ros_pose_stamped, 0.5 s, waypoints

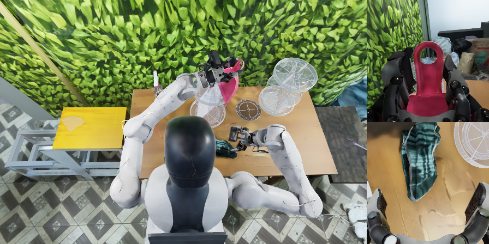R 278 -258 177, 28 59 -76, 95 -26 15, 120. L 480 -241 516, 18 -94 30, -97 -22 -10, 41. Camera -137 7 1208, 46 0 -89, -2 -100 -1
right_pose: {position: {x: 0.2777, y: -0.2583, z: 0.1769}, orientation: {x: -0.729, y: -0.590, z: -0.313, w: 0.148}}
right_gripper: {position: 0.1196}
left_pose: {position: {x: 0.4802, y: -0.2415, z: 0.5160}, orientation: {x: 0.435, y: -0.399, z: 0.650, w: 0.479}}
left_gripper: {position: 0.0410}

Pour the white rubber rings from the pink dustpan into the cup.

right_pose: {position: {x: 0.2777, y: -0.2582, z: 0.1767}, orientation: {x: -0.729, y: -0.590, z: -0.313, w: 0.148}}
right_gripper: {position: 0.1204}
left_pose: {position: {x: 0.4729, y: -0.2106, z: 0.5216}, orientation: {x: 0.375, y: -0.353, z: 0.692, w: 0.506}}
left_gripper: {position: 0.0000}
